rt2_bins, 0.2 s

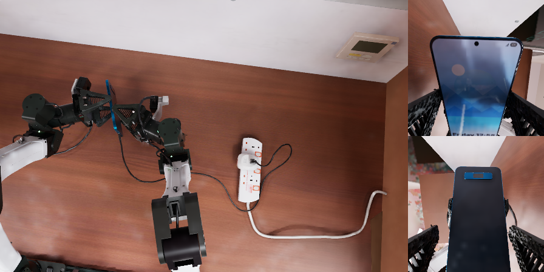R 471 42 160, 31 95 -2, -6 0 -100, 87. L 499 81 152, 38 -93 -2, 7 0 100, 75. Camera 235 -231 963, 25 4 -97, 14 -99 0

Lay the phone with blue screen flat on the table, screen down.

0 127 128 127 128 128 130 0 128 127 128 129 128 127 157
